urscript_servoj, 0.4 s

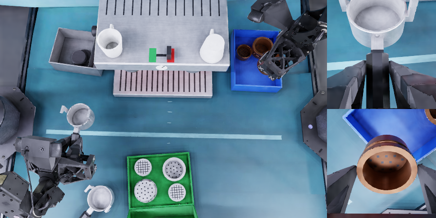R joints -31 -23 42 -1 63 11, 135 -255 152, 10 12 -99, 74 -67 0, 59. L joints -46 7 39 41 83 -152, -57 226 92, 77 -15 -62, -12 -99 9, 20. Camera -173 -2 801, 27 1 -96, 2 -100 -1
servoj([-0.5445, -0.4057, 0.7262, -0.0099, 1.0995, 0.1878]) # right
rq_move(30) # right
servoj([-0.7999, 0.1229, 0.6872, 0.7118, 1.4401, -2.6520]) # left
rq_move(178) # left

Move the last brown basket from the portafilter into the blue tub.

servoj([-0.6714, -0.0793, 0.8107, 0.0111, 0.8704, 0.1443]) # right
rq_move(71) # right
servoj([-0.9327, 0.3083, 0.8047, 0.7062, 1.3358, -2.7851]) # left
rq_move(255) # left
